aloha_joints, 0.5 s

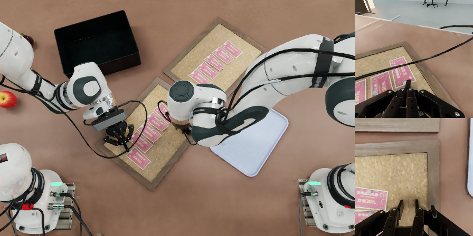R joints 42 34 23 -118 -25 149 123, 230 12 17, 0 1 -100, -63 -78 -1, 29. L joints 22 39 -50 -148 -19 141 143, 149 224 20, -71 -35 -61, -43 90 -1, 0. Camera -91 12 1038, 34 1 -94, 0 -100 -1
[0.387, 0.675, -0.878, -2.590, -0.328, 2.457, 2.501, 0.00, 0.739, 0.597, 0.398, -2.058, -0.441, 2.594, 2.146, 0.33]

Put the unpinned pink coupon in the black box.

[0.497, 0.450, -1.146, -2.741, -0.479, 2.575, 2.388, 0.63, 0.739, 0.604, 0.397, -2.059, -0.441, 2.596, 2.145, 0.32]
